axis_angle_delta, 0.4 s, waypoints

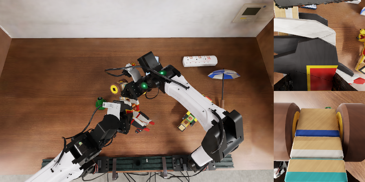R 289 63 194, -4 71 -71, 62 -54 -57, 31. L 199 58 171, 64 -50 -59, -30 -86 41, 42. Camera 14 29 860, 39 -2 -92, -2 -100 1

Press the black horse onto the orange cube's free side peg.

right position: 0.5 -0.4 -0.3; rotation: -0.72 -0.54 -0.44 2.4; gripper: 0.0
left position: 0.0 0.2 -0.1; rotation: 0.68 0.18 0.71 0.7; gripper: 0.0
